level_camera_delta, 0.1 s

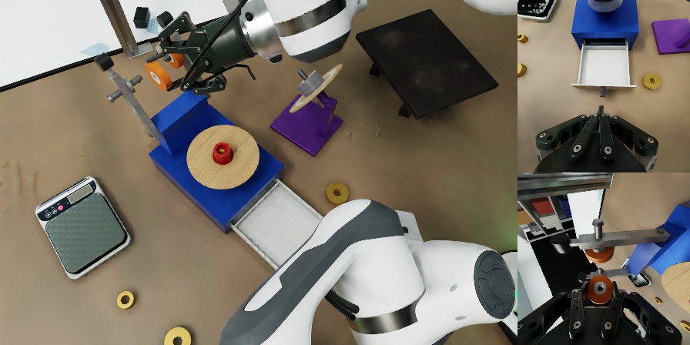R -174 499 434, -90 41 -13, 43 82 -38, 55. L 142 712 144, -28 93 25, 69 1 72, 0. Camera 788, 0 90 43, 100 0 0

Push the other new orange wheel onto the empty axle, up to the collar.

R495503504499501500460 L500500500500500500501
